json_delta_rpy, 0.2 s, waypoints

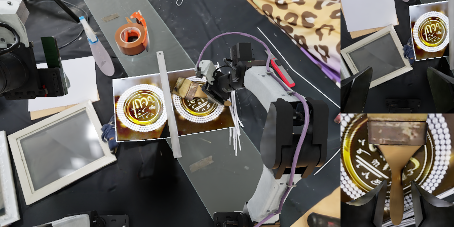R 434 -162 28, 22 53 -82, 92 -39 0, 39. L 309 257 366, 65 2 -76, 2 -100 -1, 87. Camera 77 2 762, 37 -1 -93, -3 -100 0

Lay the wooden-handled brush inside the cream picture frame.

{"right": {"position": {"x": 3.0, "y": 8.6, "z": -3.5}, "rotation": {"roll": 0.4, "pitch": 0.2, "yaw": -0.4}}, "left": {"position": {"x": 0.3, "y": 0.1, "z": -0.1}}}
